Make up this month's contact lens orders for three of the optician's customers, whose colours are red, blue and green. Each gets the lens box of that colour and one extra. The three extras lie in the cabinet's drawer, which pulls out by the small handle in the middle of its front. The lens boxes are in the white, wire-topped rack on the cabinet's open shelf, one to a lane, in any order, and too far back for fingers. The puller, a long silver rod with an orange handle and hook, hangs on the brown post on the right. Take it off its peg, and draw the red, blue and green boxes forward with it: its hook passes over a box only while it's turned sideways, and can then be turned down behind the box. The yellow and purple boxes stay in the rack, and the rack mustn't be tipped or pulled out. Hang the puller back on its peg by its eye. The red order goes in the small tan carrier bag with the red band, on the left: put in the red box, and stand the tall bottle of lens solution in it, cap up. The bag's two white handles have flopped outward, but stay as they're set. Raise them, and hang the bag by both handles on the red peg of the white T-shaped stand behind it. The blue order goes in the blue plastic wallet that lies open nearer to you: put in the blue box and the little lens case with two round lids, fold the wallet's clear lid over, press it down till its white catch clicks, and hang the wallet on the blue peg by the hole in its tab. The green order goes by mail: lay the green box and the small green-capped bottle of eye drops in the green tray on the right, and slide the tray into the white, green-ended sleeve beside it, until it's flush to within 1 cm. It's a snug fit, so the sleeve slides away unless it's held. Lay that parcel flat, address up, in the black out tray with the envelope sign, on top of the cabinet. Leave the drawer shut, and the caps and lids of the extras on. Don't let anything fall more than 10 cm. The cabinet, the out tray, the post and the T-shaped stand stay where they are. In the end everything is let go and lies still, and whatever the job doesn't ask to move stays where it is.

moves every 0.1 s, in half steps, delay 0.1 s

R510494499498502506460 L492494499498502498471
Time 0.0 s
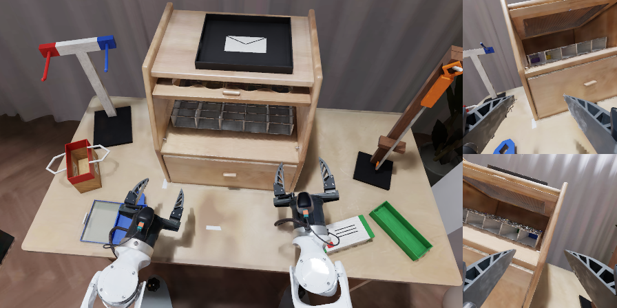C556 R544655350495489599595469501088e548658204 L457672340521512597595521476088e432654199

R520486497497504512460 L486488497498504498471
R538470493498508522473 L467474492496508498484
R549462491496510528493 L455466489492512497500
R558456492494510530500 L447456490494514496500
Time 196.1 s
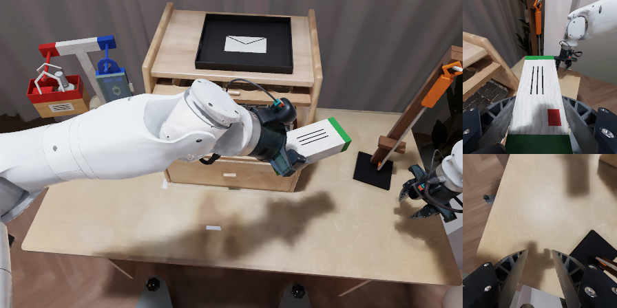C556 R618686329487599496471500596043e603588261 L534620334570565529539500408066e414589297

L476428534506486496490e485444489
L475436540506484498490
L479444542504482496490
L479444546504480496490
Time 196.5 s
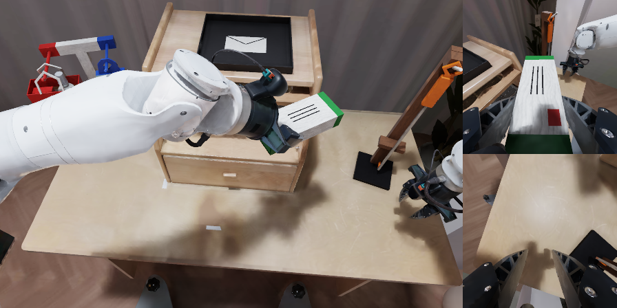C556 R618686329487599496471500596043e603588261 L529610340567565537547501412066e411580295

L481448549504480496490e501456492
L482452551504478496490e503452492
L480462560504474498490
L484468559504474498490
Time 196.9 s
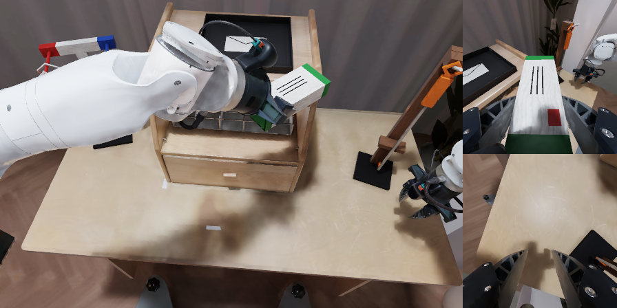C556 R618686329487599496471500596043e603588261 L524603351561564547561501421066e412574294

L486474563504472498490
L487478567502468498490
L487480569502468496490
L485478571502468496490
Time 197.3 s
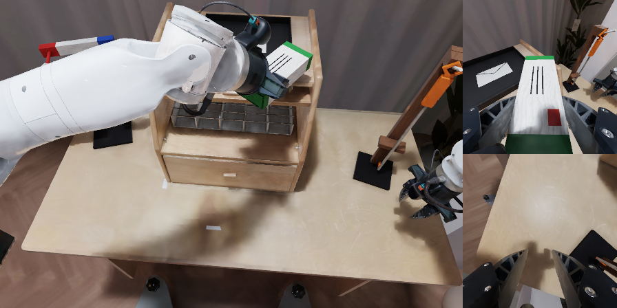C556 R618686329487599496471500596043e603588261 L520601364549564559577501436066e417572296

L483482571502468498490
L485480569502468498490
L485480569502468496490
L485480571504468496490
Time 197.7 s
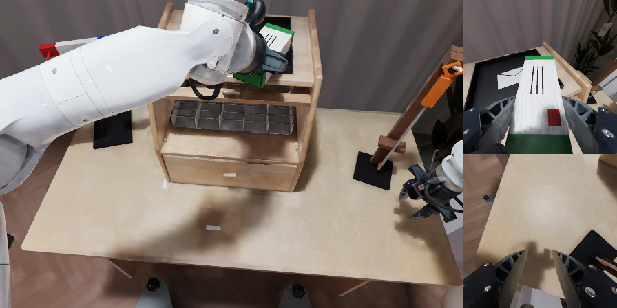C556 R618686329487599496471500596043e603588261 L516601378534565568589501455066e426570298

L485482569502468498490
L486484561500470498490
L489484543502478496490
L490484535502484496490
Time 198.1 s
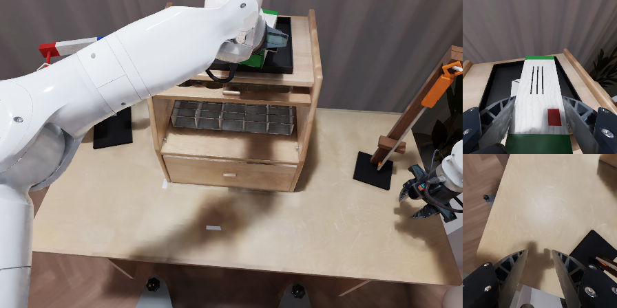C556 R618686329487599496471500596043e603588261 L513600391519565574597501474066e437570299

L492488533502484498490
L494488530502486498490
L496488524502488498490
L495488520502490498490
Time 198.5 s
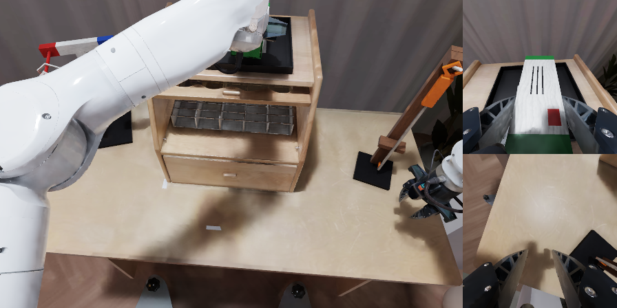C556 R618686329487599496471500596043e603588261 L511599397512565575599500484066e444570299

L499490514502492498490
L497490512502494498490
L497488514502494498490
L497488516502492498490
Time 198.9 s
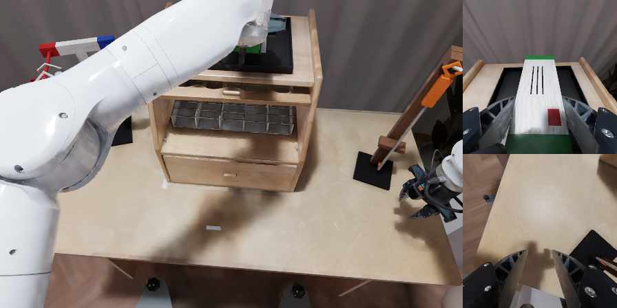C556 R618686329487599496471500596043e603588261 L510599400508565576599500489066e448570299

L501490514502492498490
L501490508
L500490504
L500490502
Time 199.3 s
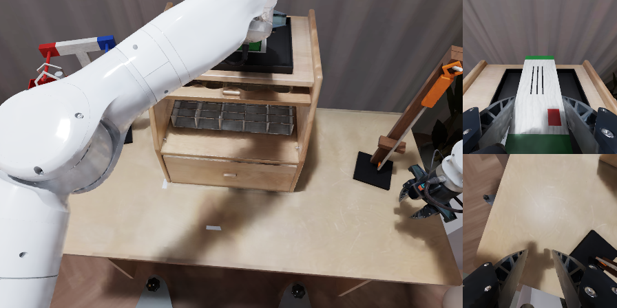C556 R618686329487599496471500596043e603588261 L510599402505565576600500493066e451570299

L502490500
L502490500
L502490502
L502492502
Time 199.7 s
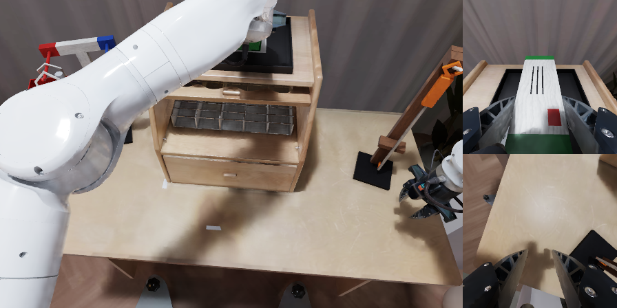C556 R618686329487599496471500596043e603588261 L510599402505565576600500493066e451570299

L502492500
L504494500
hold
hold
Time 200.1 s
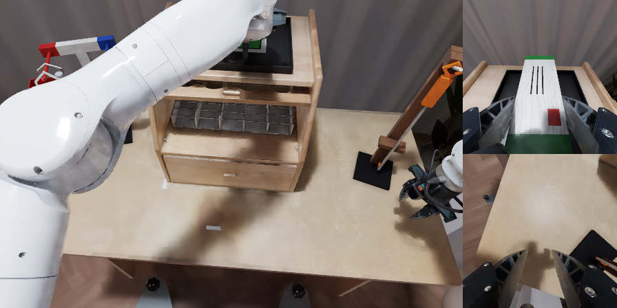C556 R618686329487599496471500596043e603588261 L510598402505564576600500493066e451570299

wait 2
L500510498
L500520496
L496532496498502500490
L494534498
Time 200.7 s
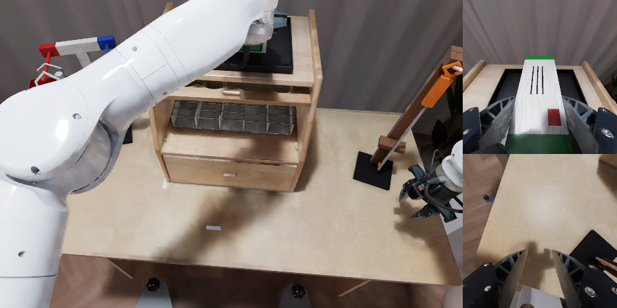C556 R618686329487599496471500596043e603588261 L510600401506564577600499493066e450571299

L496530498
L500520498
L498516498
L498518500
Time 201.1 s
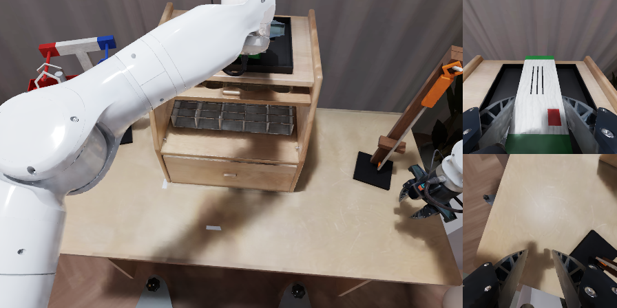C556 R618686329487599496471500596043e603588261 L510604401506564576600499492066e448573300

L496522500
L498520500
L498518500
L498518500
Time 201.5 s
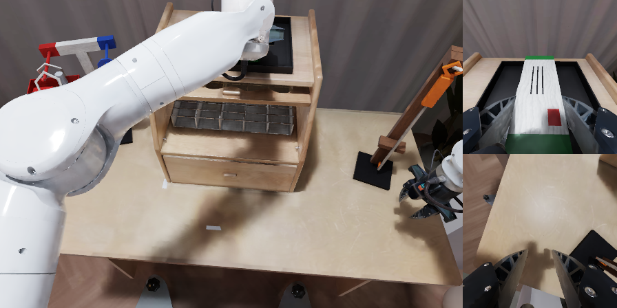C556 R618686329487599496471500596043e603588261 L510606401506564576600499493066e448574300

L496514500498500502516
L496508500498500502516
L498506500498500500511
L500506500
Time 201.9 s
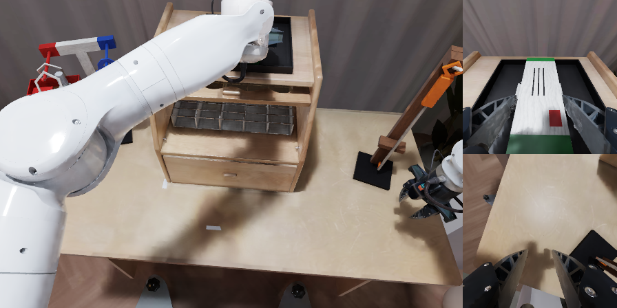C556 R618686329487599496471500596043e603588261 L510608401506564576600499493080e448575300

L500506498
L500504498
L500504498
hold
